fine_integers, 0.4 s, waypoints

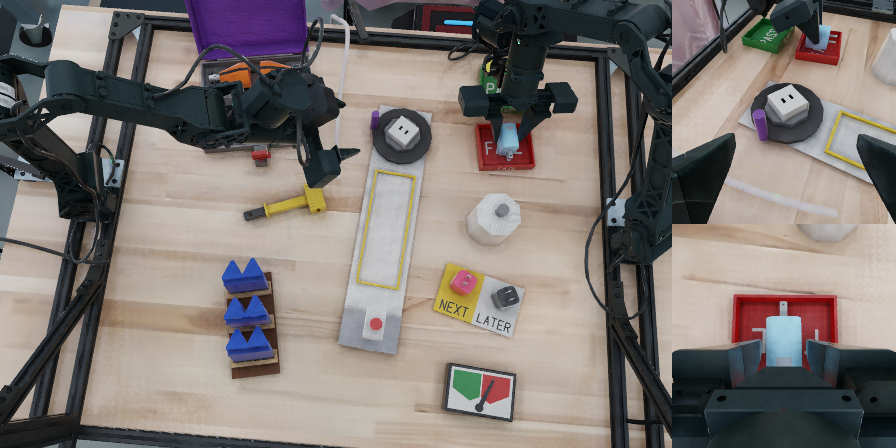R 179 -247 35, -50 -6 -86, -12 99 0, 38. L 132 39 117, 29 -77 -57, -94 -35 0, 79. Camera -258 27 964, 26 2 -97, 8 -100 0
17909,-24742,3492,1604,-26117,461,3794,13200,3944,11667,19704,-13634,10275,7948

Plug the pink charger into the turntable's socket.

17905,-24739,7410,1530,-26198,390,6430,13209,3927,11690,19698,-13653,10294,7980
